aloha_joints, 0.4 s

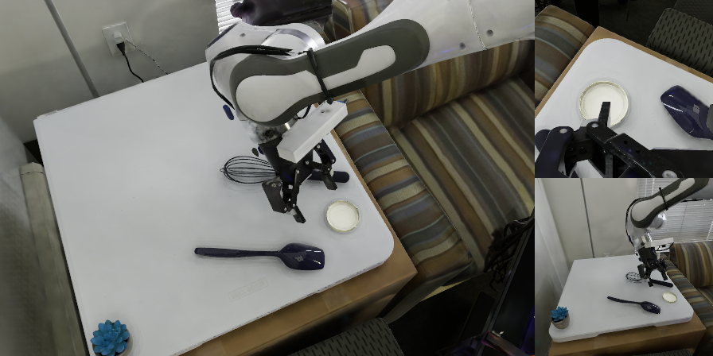R joints -21 66 36 -70 -18 88 20, 549 79 94, -66 16 -73, 15 99 8, 88. Camera 428 435 875, 26 -40 -88, -84 -54 0
[-0.362, 1.159, 0.625, -1.227, -0.309, 1.531, 0.342, 1.00]

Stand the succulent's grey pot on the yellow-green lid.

[-0.358, 1.048, 0.687, -1.415, -0.358, 1.762, 0.329, 1.00]
